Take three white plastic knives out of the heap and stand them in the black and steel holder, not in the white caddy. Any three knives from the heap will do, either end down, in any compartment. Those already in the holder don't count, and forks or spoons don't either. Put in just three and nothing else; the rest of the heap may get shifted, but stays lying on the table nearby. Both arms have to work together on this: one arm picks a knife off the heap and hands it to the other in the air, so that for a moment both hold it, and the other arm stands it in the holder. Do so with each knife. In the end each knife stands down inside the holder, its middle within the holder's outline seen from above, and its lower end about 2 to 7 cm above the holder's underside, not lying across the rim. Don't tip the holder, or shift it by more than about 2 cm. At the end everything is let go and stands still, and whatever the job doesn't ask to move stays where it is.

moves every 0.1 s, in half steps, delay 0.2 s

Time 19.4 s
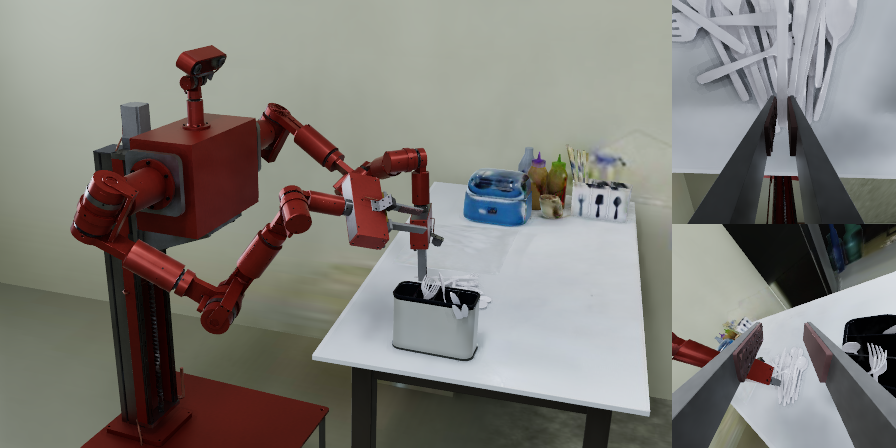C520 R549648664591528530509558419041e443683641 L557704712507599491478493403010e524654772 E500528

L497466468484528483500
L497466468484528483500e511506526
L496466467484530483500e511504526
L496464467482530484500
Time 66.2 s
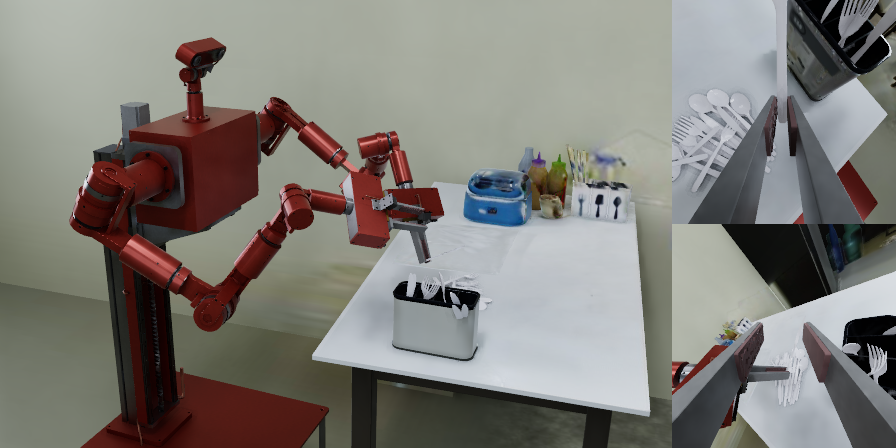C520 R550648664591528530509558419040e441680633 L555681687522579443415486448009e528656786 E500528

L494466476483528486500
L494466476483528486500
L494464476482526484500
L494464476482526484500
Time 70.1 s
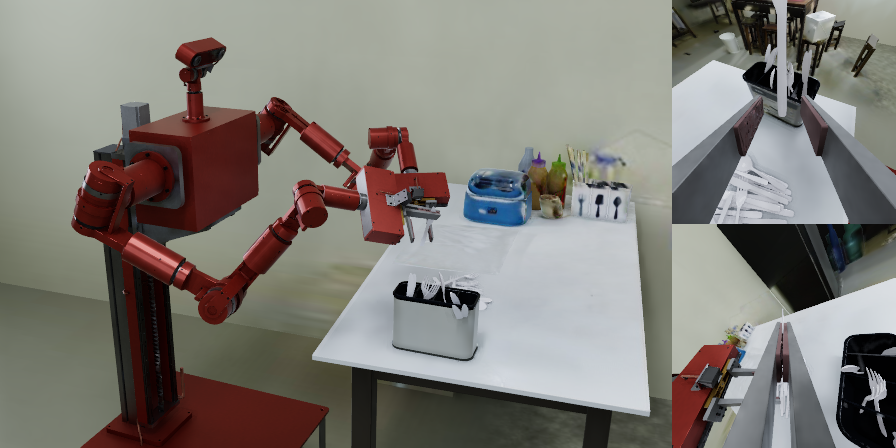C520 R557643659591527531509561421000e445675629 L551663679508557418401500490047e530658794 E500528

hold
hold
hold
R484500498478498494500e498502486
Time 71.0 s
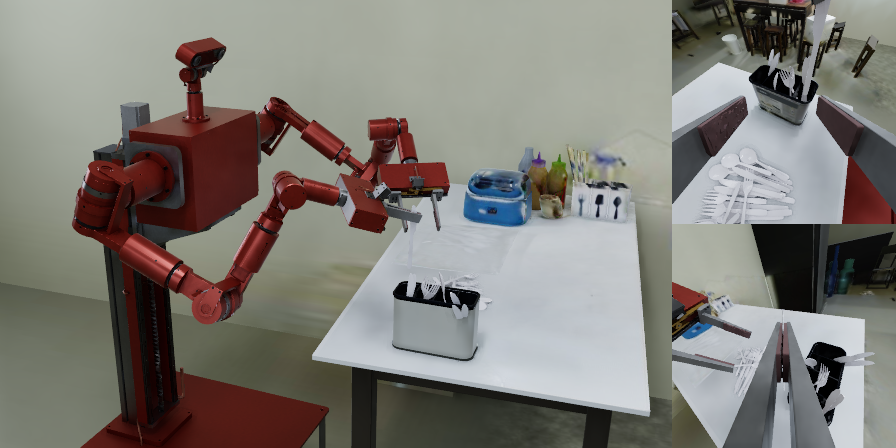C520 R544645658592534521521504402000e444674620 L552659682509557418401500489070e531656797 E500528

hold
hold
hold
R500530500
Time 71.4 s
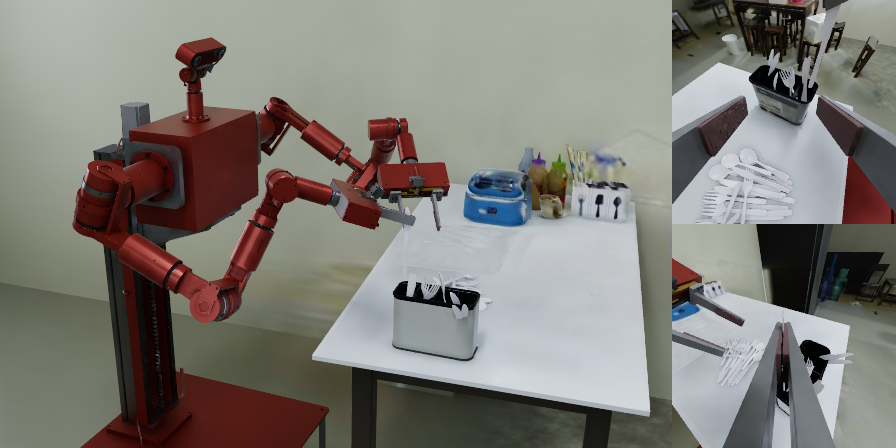C520 R543645657592535519520501402000e443675618 L552659682509557418401500489070e531656797 E500528

R500560500
R500562500
R501560502e466544523
R502562506496500502500e468544527
R501556506
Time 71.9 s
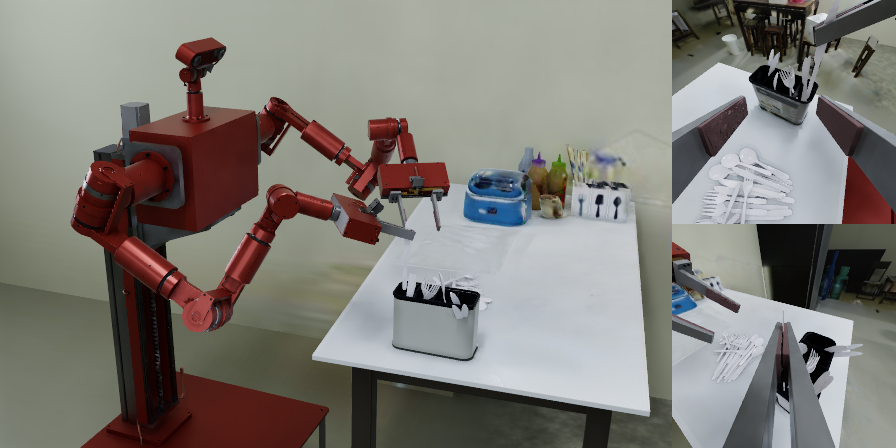C520 R543655657592535518520500402000e439680618 L552659682509557418401500489070e531656797 E500528

R500532504498500501500
R502526504494500502500
R502530506493500503500
R503528507
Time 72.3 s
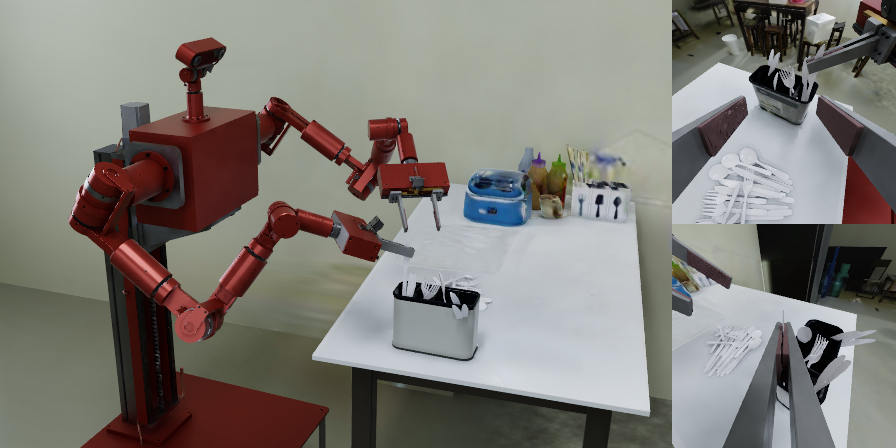C520 R544665658592536518519498402000e434686621 L552659682509557418401500489070e531656797 E500528

R502522506496500502500
R502518504494500502500
R502514504
R502510504e494508511
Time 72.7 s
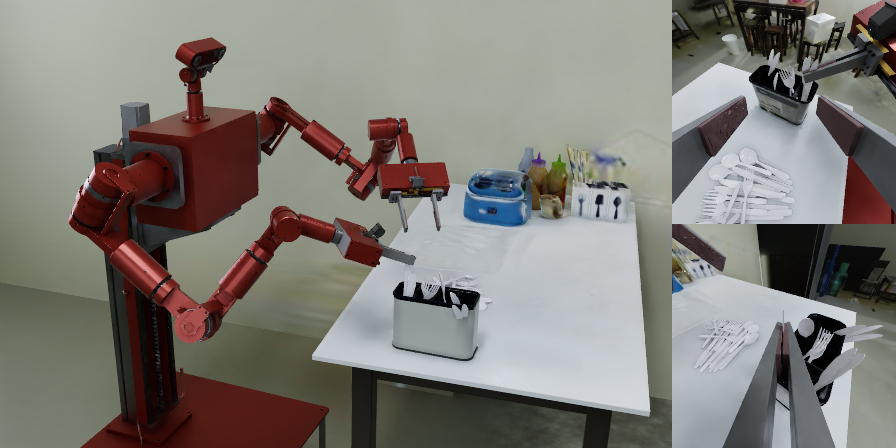C520 R544670659591538516519494402000e433688622 L552659682509557418401500489070e531656797 E500528

R501510502498498501500e494508511
R501510502
R502510504498500501500
R502510504
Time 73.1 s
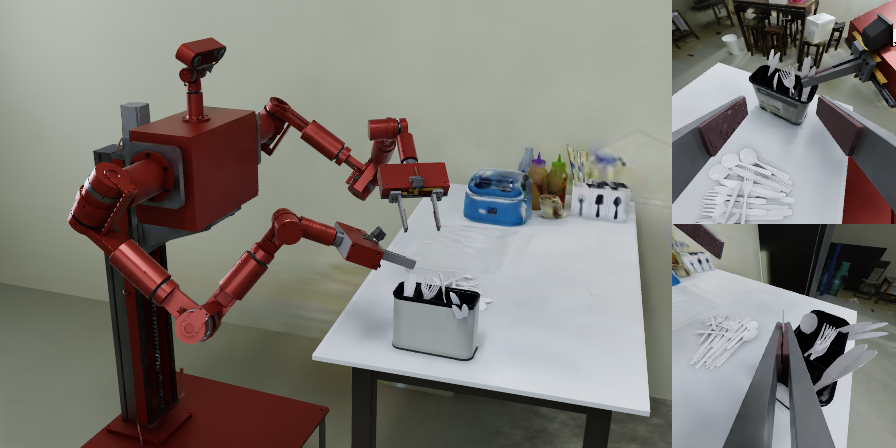C520 R545672659591539516520493402000e432688623 L552659682509557418401500489070e531656797 E500528

R501506502
hold
hold
hold
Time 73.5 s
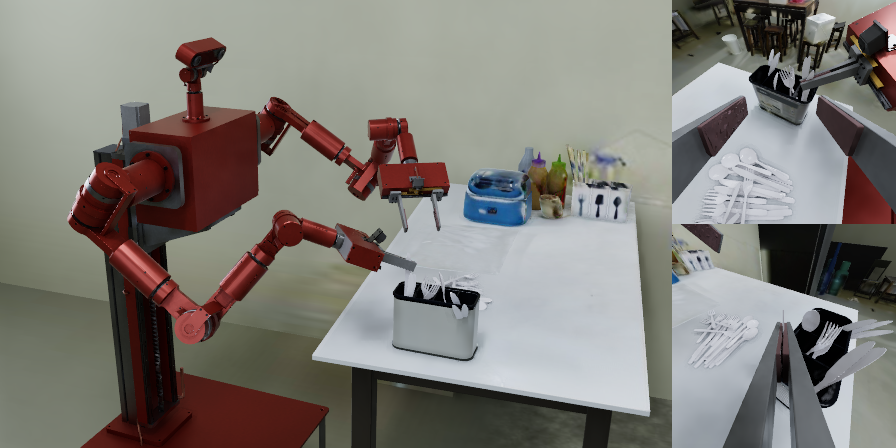C520 R545673659591539515520492402000e432689624 L552659682509557418401500489070e531656797 E500528

R500502500497500499514
R500502500498500501513
R500500500500500500505
hold
hold
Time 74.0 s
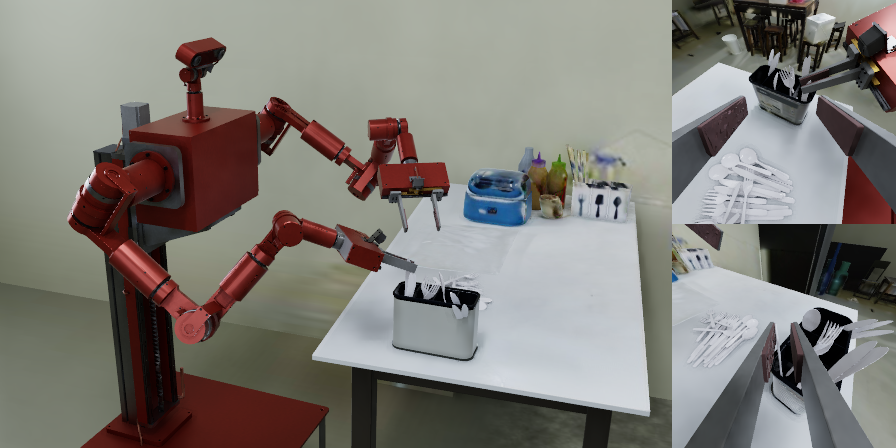C520 R545674660591540515520492402014e432689624 L552659682509557418401500489070e531656797 E500528

hold
R500472500
R500444500
R489430494503504507540
R477428488506508515540
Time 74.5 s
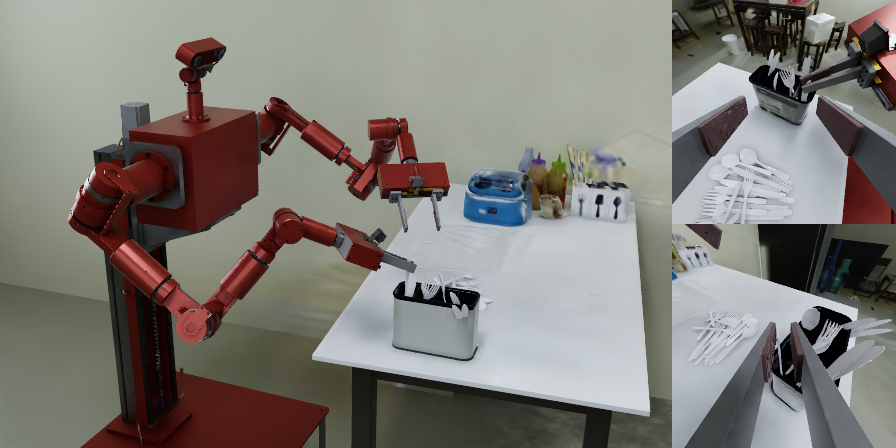C520 R545671659590541515520492402014e434687624 L552659682509557418401500489070e531656797 E500528

R469422483508512518540
R462422482509516525520
R478454490504508514505e537450521
R497488499e506494515
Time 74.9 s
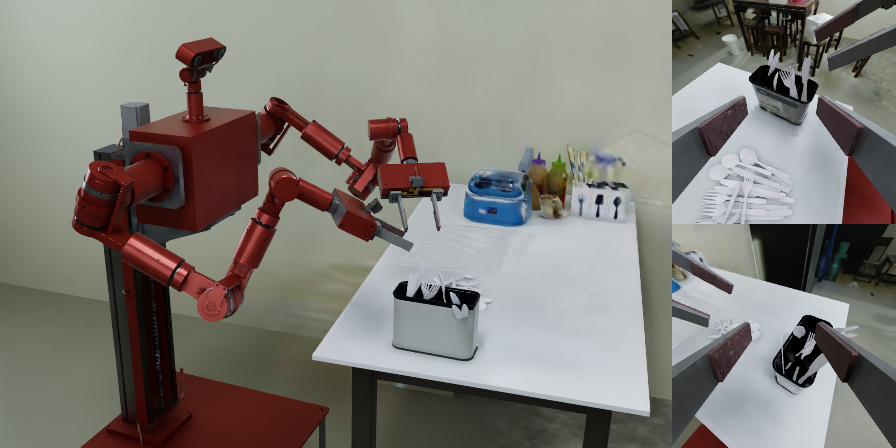C520 R538652656584553510512500401070e446674626 L552659682509557418401500489070e531656797 E500528

R500504500
hold
hold
hold
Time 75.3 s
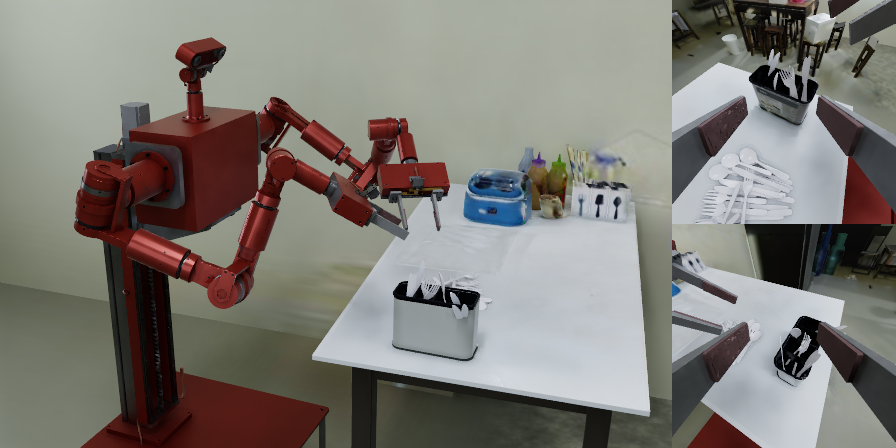C520 R537650656584553510511500401070e450668628 L552659682509557418401500489070e531656797 E500528

hold
hold
hold
hold
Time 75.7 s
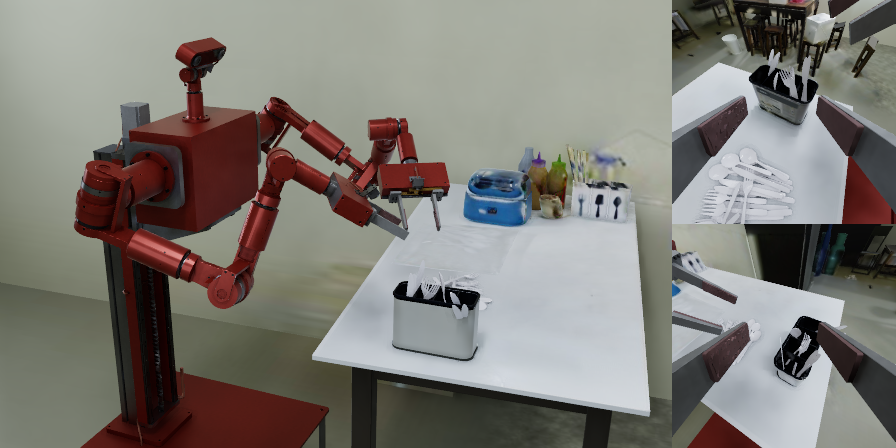C520 R537650656584553510511500401070e450668628 L552659682509557418401500489070e531656797 E500528

hold
hold
hold
hold
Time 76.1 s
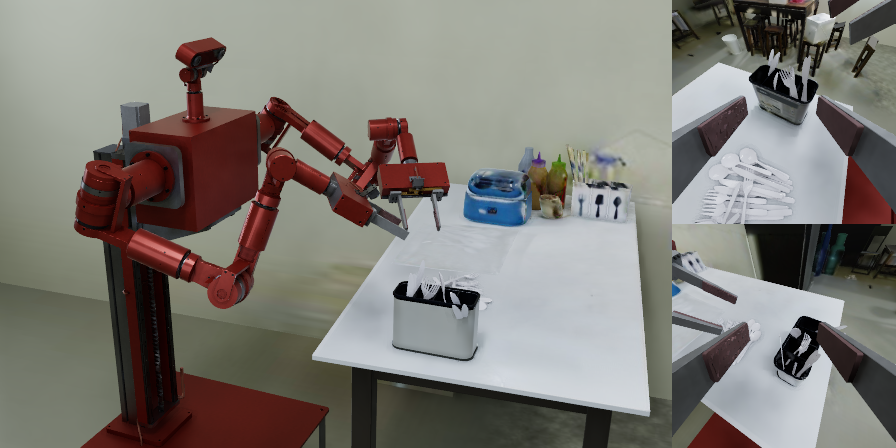C520 R537650656584553510511500401070e450668628 L552659682509557418401500489070e531656797 E500528

hold
hold
hold
hold
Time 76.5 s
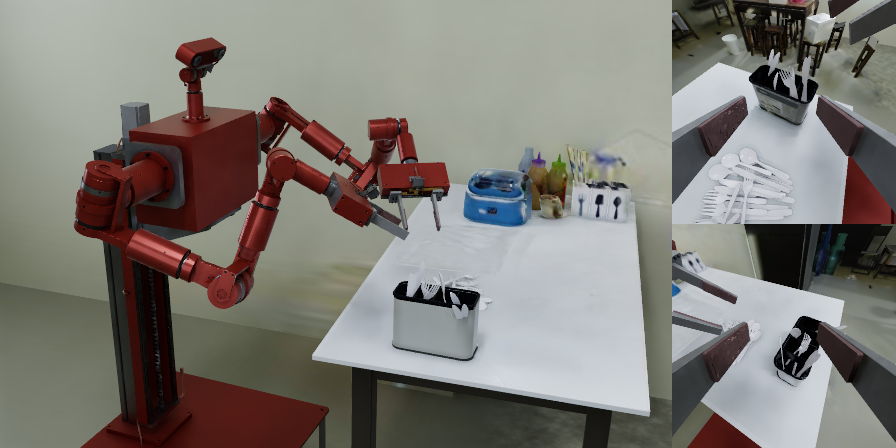C520 R537650656584553510511500401070e450668628 L552659682509557418401500489070e531656797 E500528

done
